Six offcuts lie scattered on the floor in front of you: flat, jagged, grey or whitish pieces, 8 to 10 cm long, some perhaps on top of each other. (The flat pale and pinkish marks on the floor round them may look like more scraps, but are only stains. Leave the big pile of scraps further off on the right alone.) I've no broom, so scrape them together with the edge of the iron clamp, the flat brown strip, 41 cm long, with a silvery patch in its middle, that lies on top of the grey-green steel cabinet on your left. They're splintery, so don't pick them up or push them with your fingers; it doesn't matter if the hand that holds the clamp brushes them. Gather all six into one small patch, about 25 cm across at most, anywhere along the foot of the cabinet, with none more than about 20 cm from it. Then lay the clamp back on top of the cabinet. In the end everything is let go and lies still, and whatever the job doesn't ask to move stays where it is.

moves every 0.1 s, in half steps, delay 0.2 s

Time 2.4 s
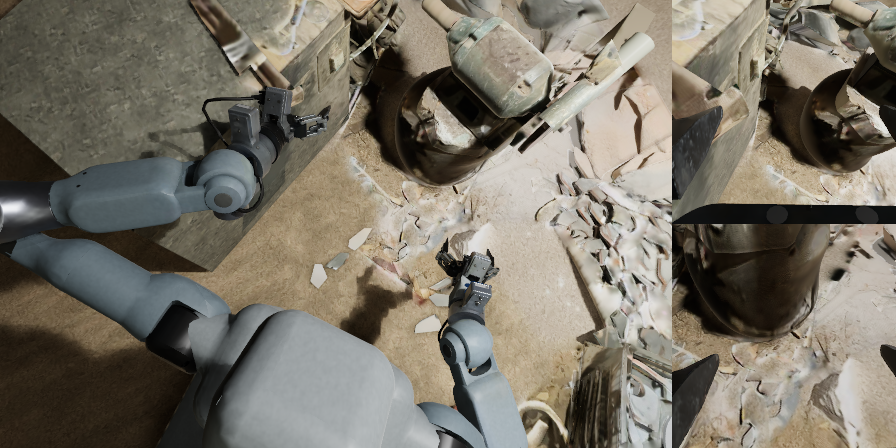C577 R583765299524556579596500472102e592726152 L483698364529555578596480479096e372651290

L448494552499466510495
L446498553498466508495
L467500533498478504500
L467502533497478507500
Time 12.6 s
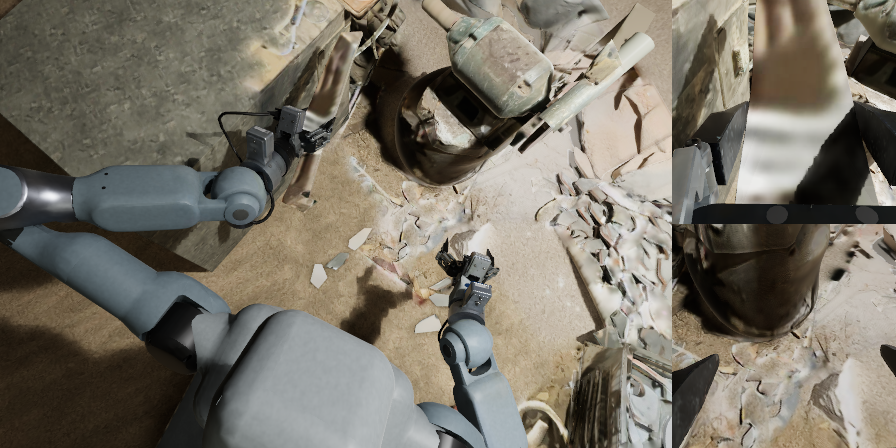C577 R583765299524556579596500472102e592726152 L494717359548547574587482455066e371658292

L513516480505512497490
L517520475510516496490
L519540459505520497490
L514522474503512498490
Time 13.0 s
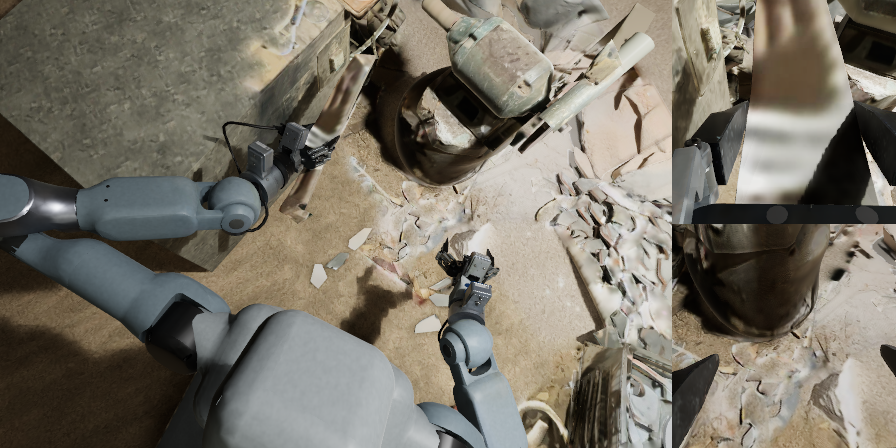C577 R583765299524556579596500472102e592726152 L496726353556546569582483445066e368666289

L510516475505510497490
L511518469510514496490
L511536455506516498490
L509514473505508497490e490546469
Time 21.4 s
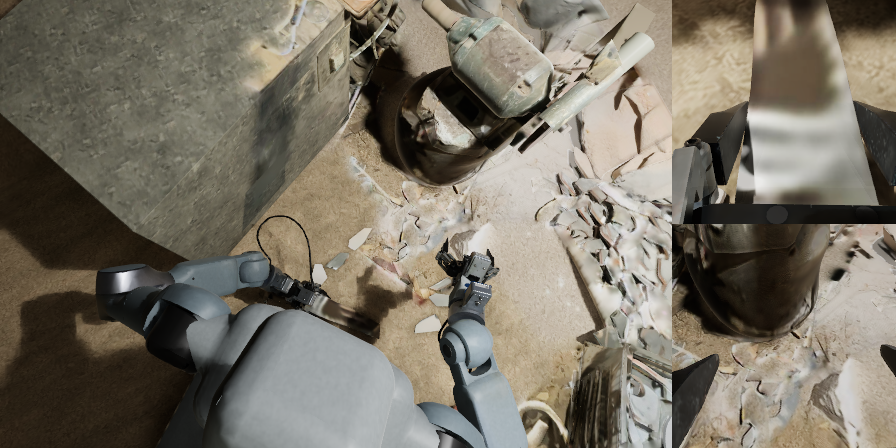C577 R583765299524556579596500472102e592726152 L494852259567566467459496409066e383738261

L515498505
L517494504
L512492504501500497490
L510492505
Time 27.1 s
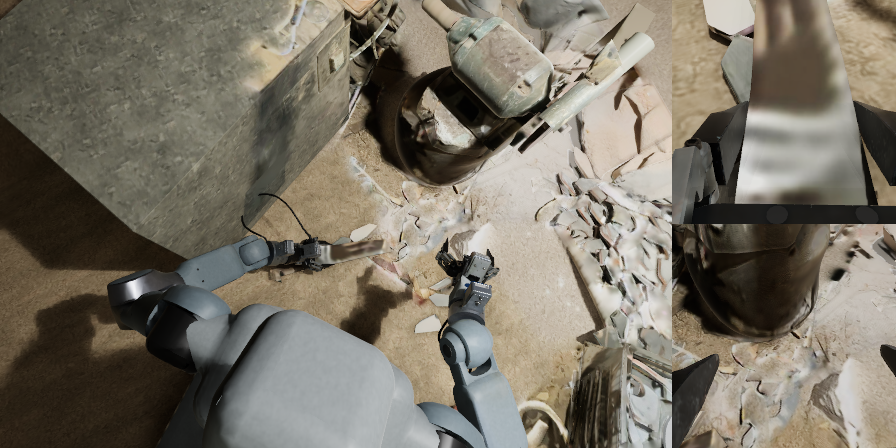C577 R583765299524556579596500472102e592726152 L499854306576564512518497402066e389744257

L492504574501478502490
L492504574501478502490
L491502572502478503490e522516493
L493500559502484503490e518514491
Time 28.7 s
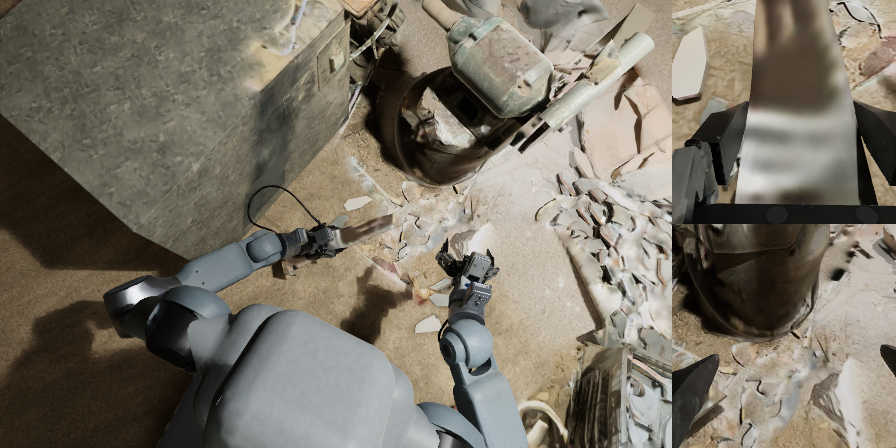C577 R583765299524556579596500472102e592726152 L509837311573565520529498404066e387743253

L533488455502514499490
L543484437500518500490
L534486457502512499490
L534486464502512499490
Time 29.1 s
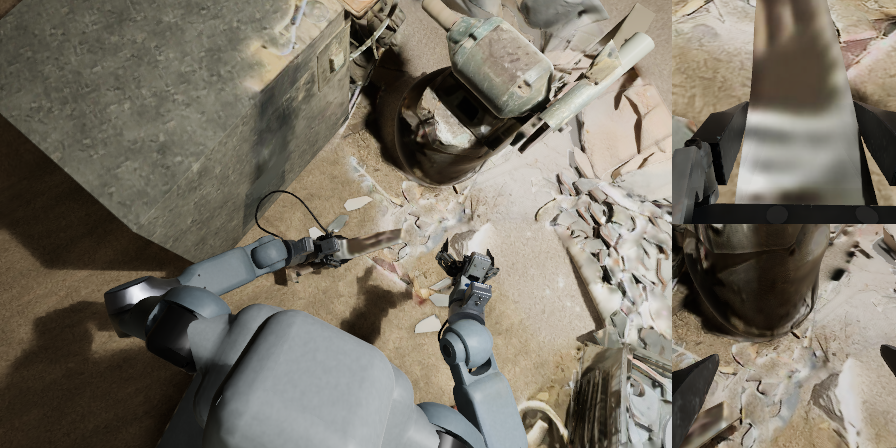C577 R583765299524556579596500472102e592726152 L516835300575565513519497402065e388744253

L537490457503516501490
L547486439502518499490
L536488456501512497490
L532492458502512499490
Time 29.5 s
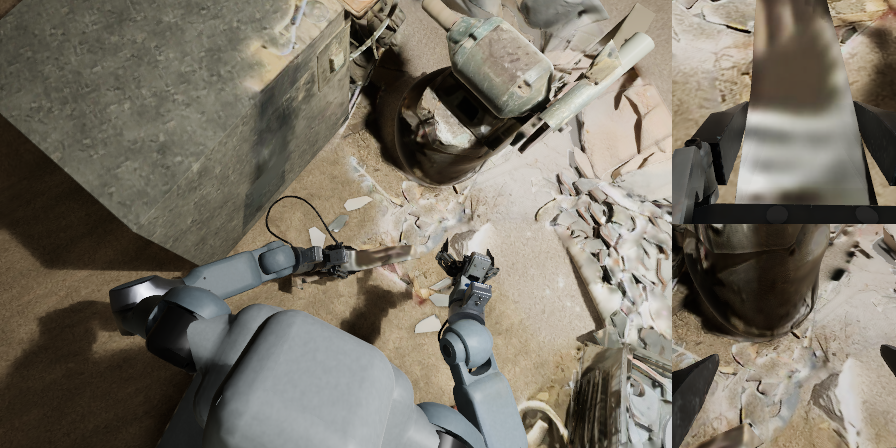C577 R583765299524556579596500472102e592726152 L521834292575565507511498401065e389745254

L536496456503516501490
L547492439500518500490
L536490456499512498490
L532494461502512499490
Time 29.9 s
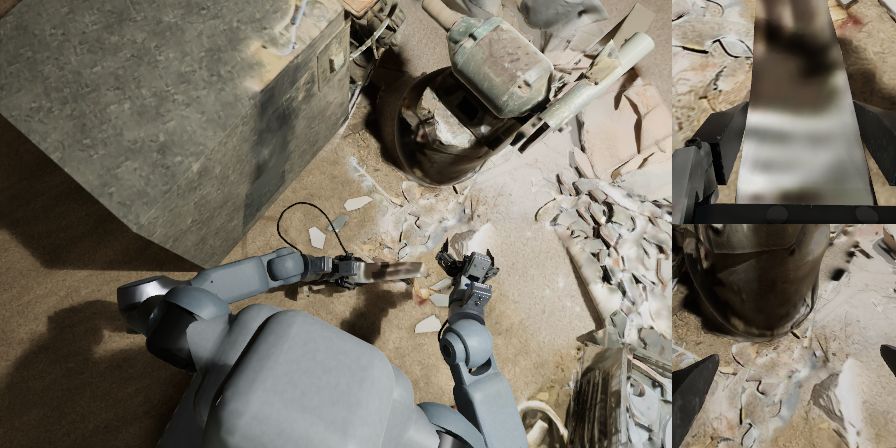C577 R583765299524556579596500472102e592726152 L528833282576565499501497400065e392747255

L538498455503516501490
L547498437500520500490
L530500455500514500490e523514495
L525504461500512500490e523514495
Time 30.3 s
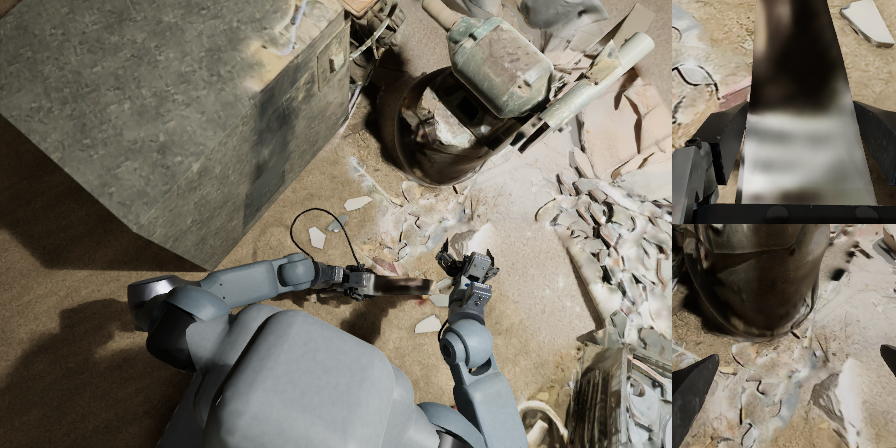C577 R583765299524556579596500472102e592726152 L536832271576565490489497401065e397750256

L531508456501514502490
L541506438500518500490
L532500453500512500490
L530504457500512500490
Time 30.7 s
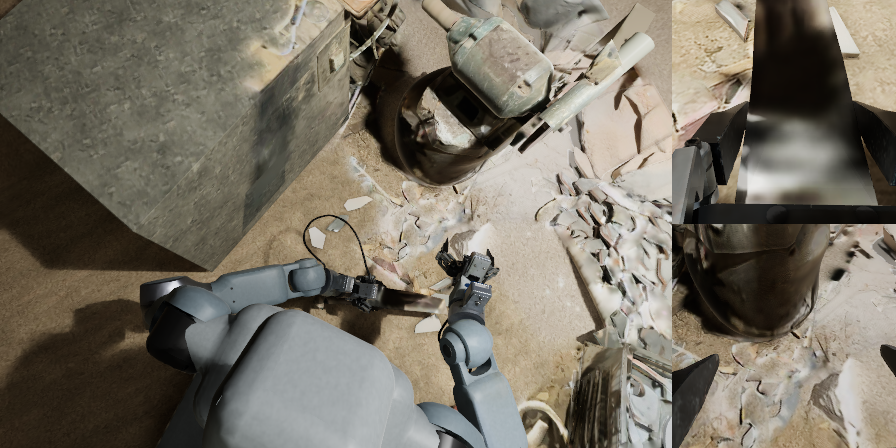C577 R583765299524556579596500472102e592726152 L543832261574565482479497402065e403753256

L534508452503516501490
L545506436500518500490
L529504453498512501490
L527508457500512500490
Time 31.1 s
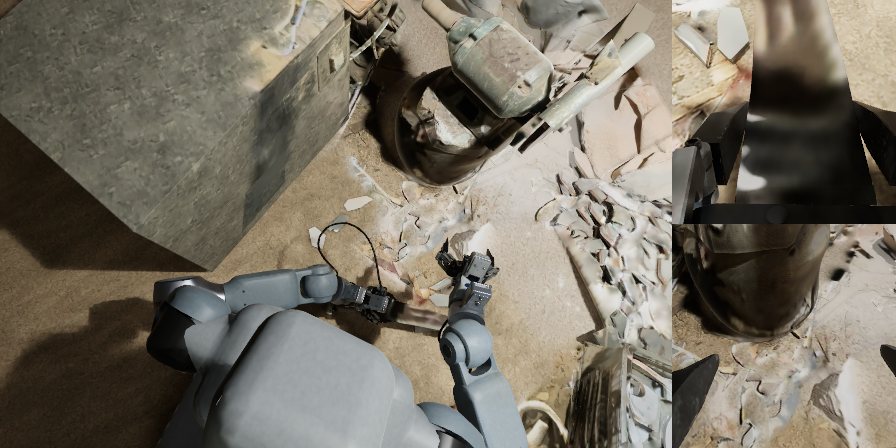C577 R583765299524556579596500472102e592726152 L549833252572564475470497405065e409756257

L533514455503516501490
L545510436500520500490
L531504452500514500490
L528510458500514500490
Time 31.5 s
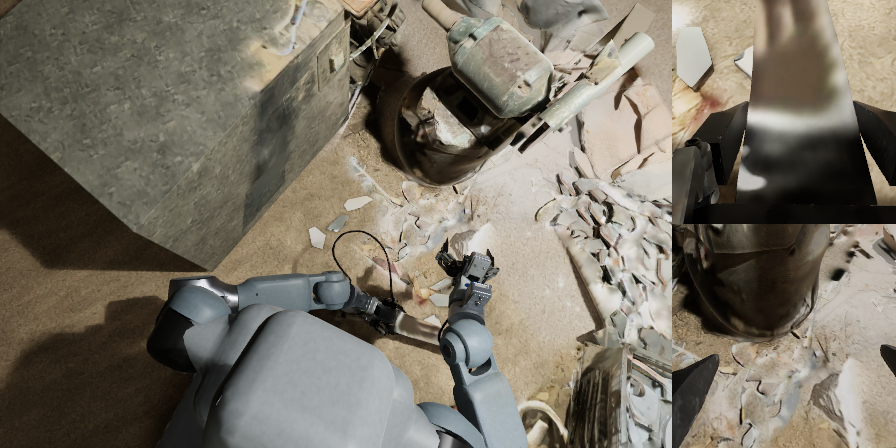C577 R583765299524556579596500472102e592726152 L556834242569565468460497408065e417759258

L534518452501516502490
L545516436500518500490
L529508453499512498490
L525518458500514500490
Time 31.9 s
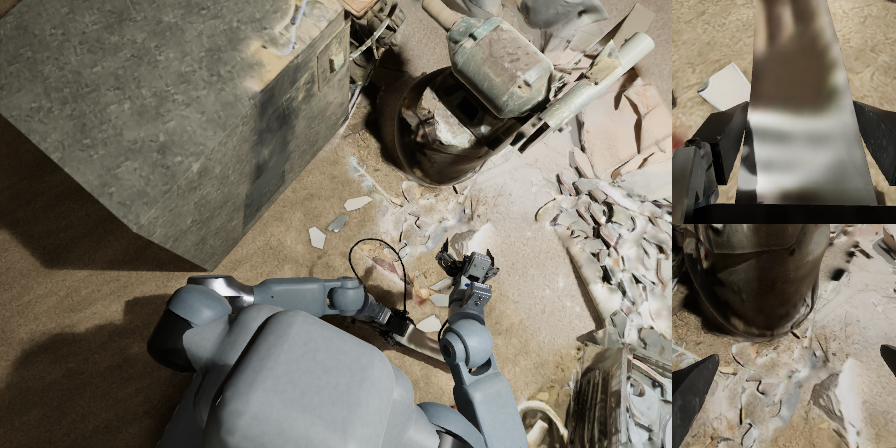C577 R583765299524556579596500472102e592726152 L562837234566565462452497412065e425761259

L530528457503516501490
L535522451502516499490
L528520454500512500490e551502513
L520528468501510502490e544500517
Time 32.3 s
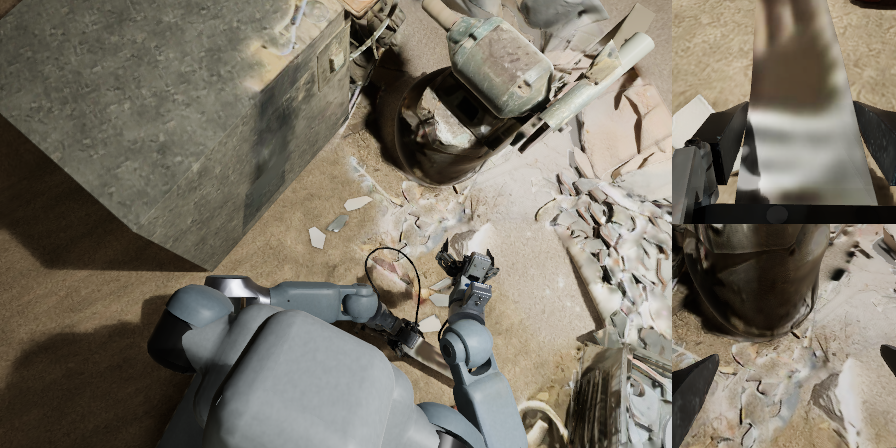C577 R583765299524556579596500472102e592726152 L568840225562564455443498418065e434762260

L515528476501510502490
L513518480500506500490
L510514482500504500490
L508516486
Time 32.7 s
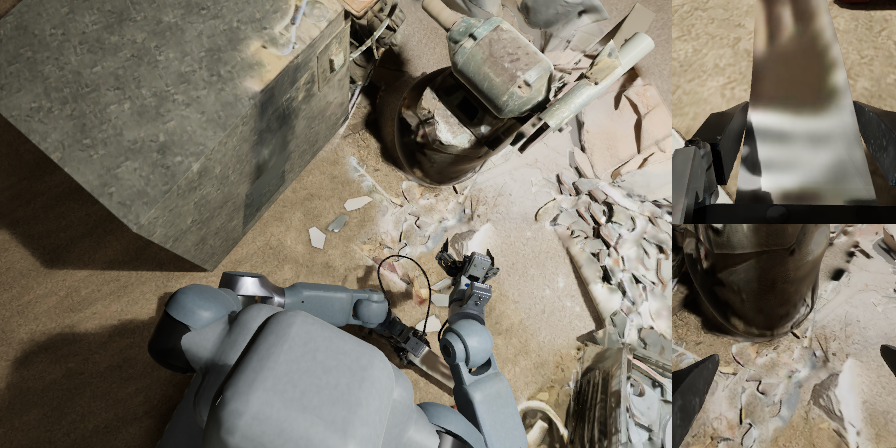C577 R583765299524556579596500472102e592726152 L571845220559565452439497421065e442762262

L510516489500504500490e522498512
L508514490e522496517
L507512493
L506512491
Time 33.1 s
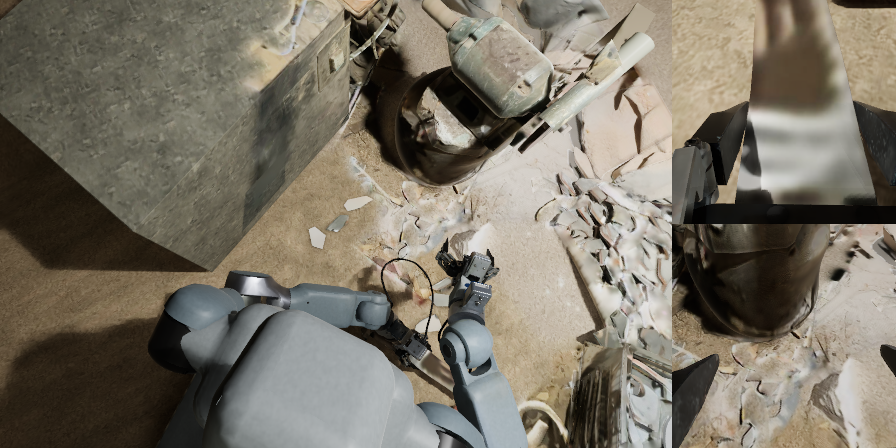C577 R583765299524556579596500472102e592726152 L572848219559565451438497422065e445762262

L507512488500502500490
L506506491
L504502495
L502498496
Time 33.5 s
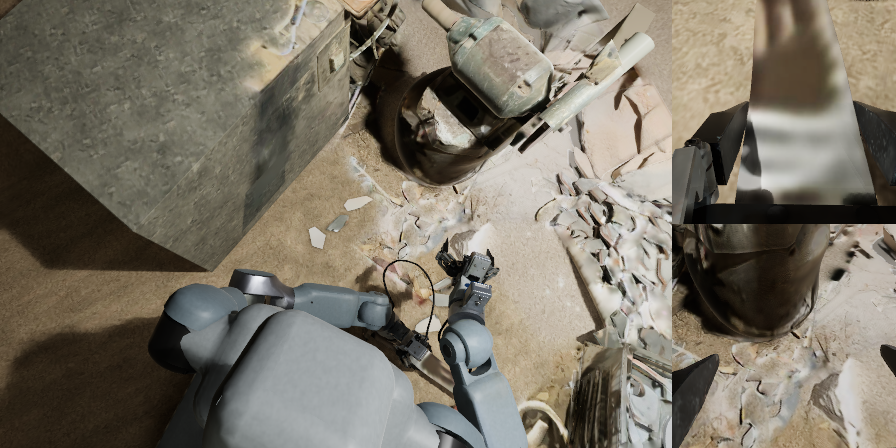C577 R583765299524556579596500472102e592726152 L572850218558565451437497422065e447762263

L504498495
L504498495
L504498495
L502498496
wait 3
L510502496500498500490
L516504495500494500490
L517508494500490500490
L514512496499488503490
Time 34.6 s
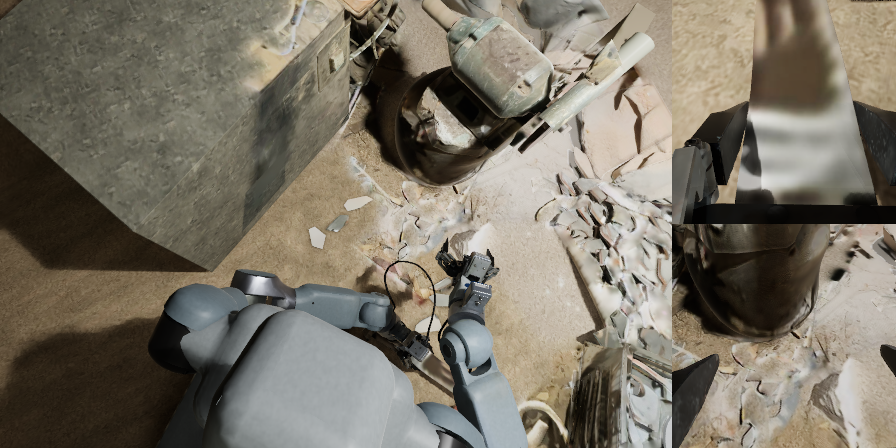C577 R583765299524556579596500472102e592726152 L575850217560564452439498421065e448762261

L508520497499492503490
L506522498e515498505
L502516499e512498511
L498514501
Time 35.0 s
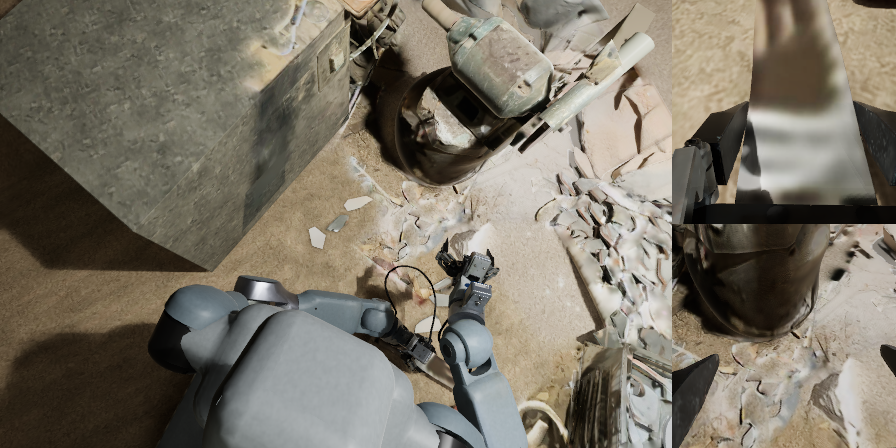C577 R583765299524556579596500472102e592726152 L577853217561565455443497418065e450762260

L500512500
L498512501
L494512502501498502490
L492512503
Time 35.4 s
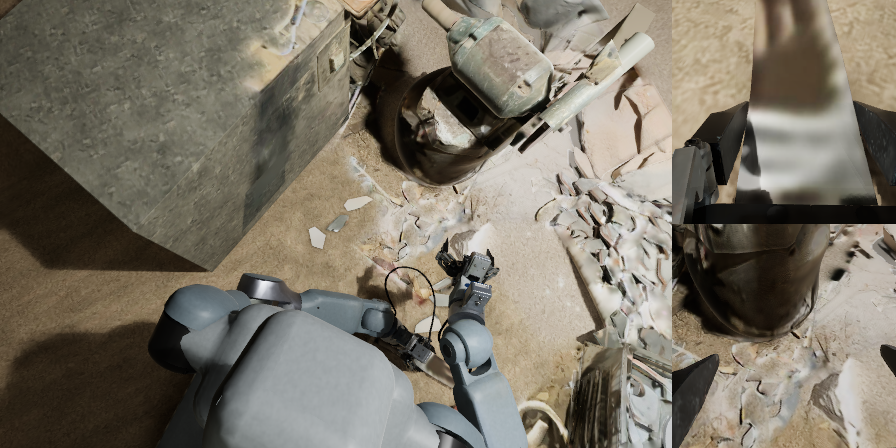C577 R583765299524556579596500472102e592726152 L577855217561565455443497418065e451762260

L491510501500500504490e502496515
L491510501e504496517
L492508503
L494506506
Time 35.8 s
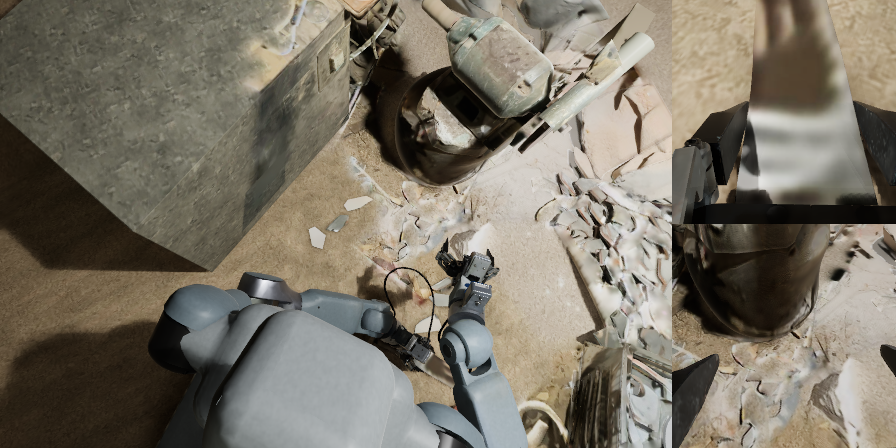C577 R583765299524556579596500472102e592726152 L576856217561566455443497418065e451762261

L493506504
L493506504
L495506503
L495506503
L495506503
L496506509500498500490
L498504515500496500490
L501500528500490500490
L505496542502486499490
L508498554502482499490
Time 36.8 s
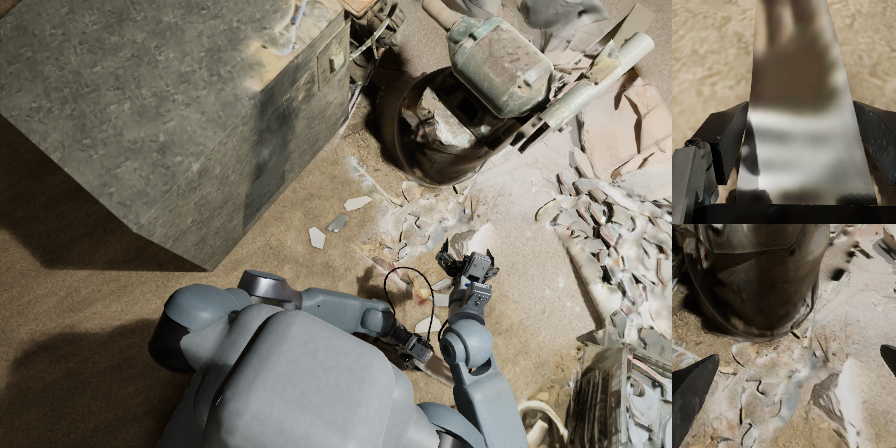C577 R583765299524556579596500472102e592726152 L576856220562565457446497416065e450762262

L510498560500478500490
L509498563500476500490e485500510
L506498565500476500490e483498511
L503498564502480499490
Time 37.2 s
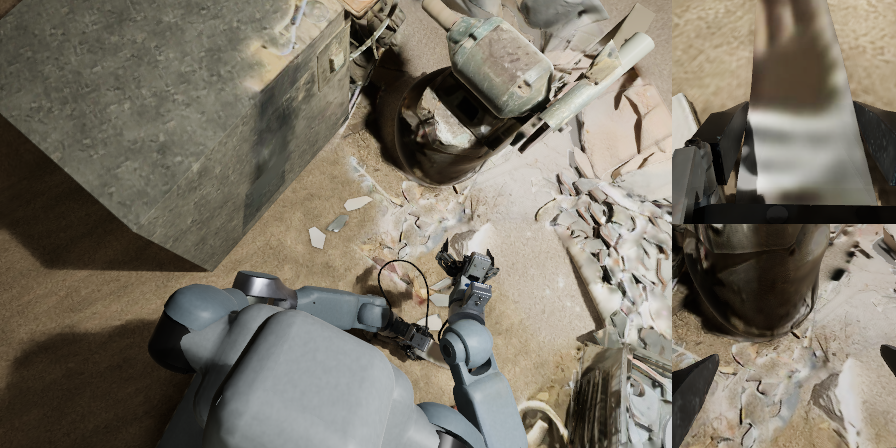C577 R583765299524556579596500472102e592726152 L578856230568565466458497409065e448762262

L501498565500478500490
L498498563500476500490
L495500563500476500490
L493500559500476500490
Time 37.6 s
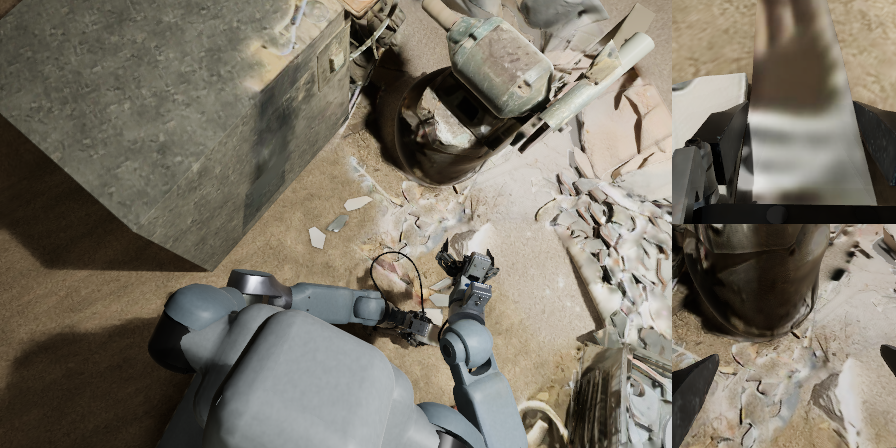C577 R583765299524556579596500472102e592726152 L578856243573565479475497403065e444762262

L492500562502476499490
L491498560502476499490e481500500
L488498560500476500490e483498504
L485500559503478501490
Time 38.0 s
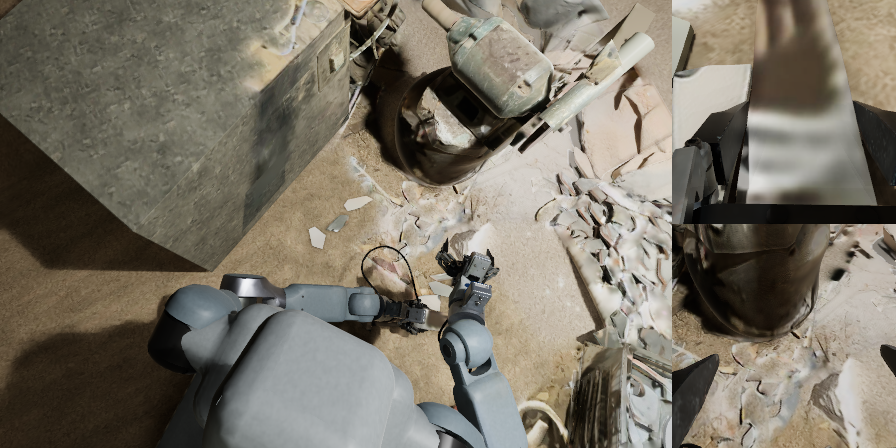C577 R583765299524556579596500472102e592726152 L577855255575565492492497400065e440762260

L487498558503476501490
L484498557500476500490
L483498556500476500490
L484498557502476499490
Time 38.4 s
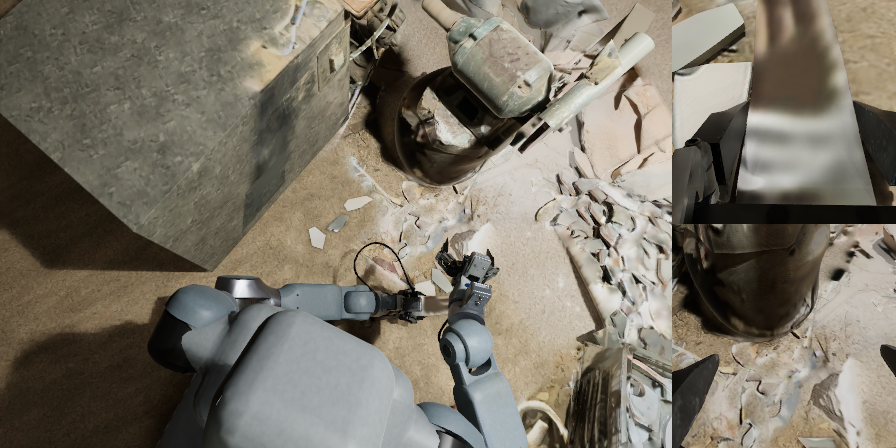C577 R583765299524556579596500472102e592726152 L574856265575565504508497400065e437763259

L484498557502478499490e491500501
L483498556502478499490e492498505
L482498557503478501490
L482498557503478501490
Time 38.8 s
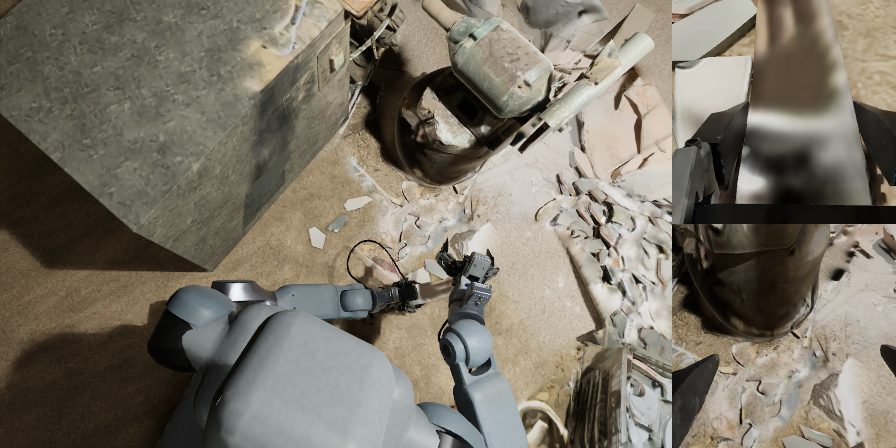C577 R583765299524556579596500472102e592726152 L571856274574565515523497403065e436763256

L479500556503476501490
L478500554503476501490
L477500553503476501490e497500499
L475498554503478501490e496500505
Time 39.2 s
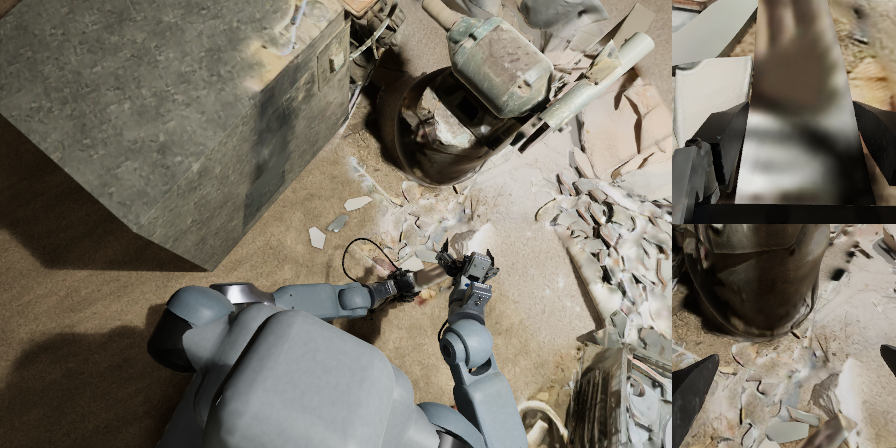C577 R583765299524556579596500472102e592726152 L568855284570565528539497408065e435763255

L475498554503480501490
L470500557503478501490
L467500556503476501490
L466500550503476501490
